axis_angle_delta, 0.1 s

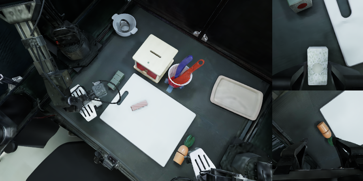R -130 -247 127, -15 9 -98, 52 85 0, 65. L -169 217 28, 18 -5 -98, -36 -93 -2, 35. Camera -126 -11 703, 18 15 -97, 59 -80 -2

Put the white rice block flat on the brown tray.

right position: 0.0 0.0 0.0; rotation: -0.66 -0.68 -0.32 0.1
left position: -0.3 -0.4 3.7; rotation: -0.73 0.61 -0.31 1.3; gripper: 0.0
